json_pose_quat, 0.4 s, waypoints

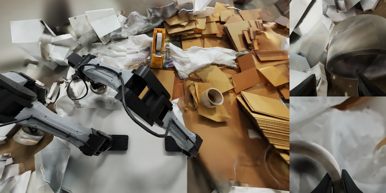R 314 240 36, 28 14 -95, 49 -87 2, 11. L 58 529 64, -92 14 -37, 36 71 -61, 47. Camera 54 6 561, 32 1 -95, 2 -100 -1
{"right": {"position": [0.314, 0.240, 0.036], "rotation": [0.031, -0.955, -0.252, -0.153], "gripper": 0.011}, "left": {"position": [0.058, 0.529, 0.064], "rotation": [0.538, -0.349, -0.751, 0.156], "gripper": 0.047}}

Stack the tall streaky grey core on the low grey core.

{"right": {"position": [0.314, 0.240, 0.031], "rotation": [0.030, -0.955, -0.254, -0.152], "gripper": 0.001}, "left": {"position": [0.046, 0.529, 0.068], "rotation": [0.534, -0.347, -0.756, 0.149], "gripper": 0.046}}
